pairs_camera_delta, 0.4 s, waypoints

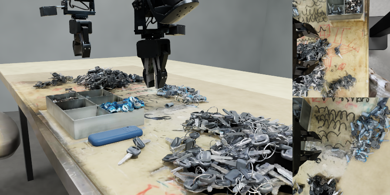R 25 -42 754, 6 98 21, 72 10 -69, 27. L -229 -152 943, 0 97 24, -55 -20 81, 69. Camera 226, 1 -97 -25

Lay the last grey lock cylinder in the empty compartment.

R: position x=+31 y=+5 z=+18 rotation rx=+2.3 ry=-3.5 rz=+0.1 grip=+1 | L: position x=+0 y=+0 z=+0 grip=+1
